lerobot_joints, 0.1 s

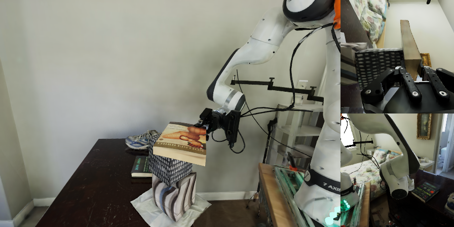R joints -30 12 -4 -145 74 83 -69, 418 44 272, 28 96 0, -1 0 100, 30. Camera 327 574 477, 34 -90 -27, -93 -36 5
{"j1.pos": -29.7, "j2.pos": 12.5, "j3.pos": -3.8, "j4.pos": -144.7, "j5.pos": 74.5, "j6.pos": 83.1, "j7.pos": -68.8, "grip.pos": 34}

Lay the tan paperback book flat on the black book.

{"j1.pos": -29.5, "j2.pos": 11.3, "j3.pos": -3.8, "j4.pos": -146.0, "j5.pos": 74.6, "j6.pos": 83.5, "j7.pos": -68.5, "grip.pos": 0}
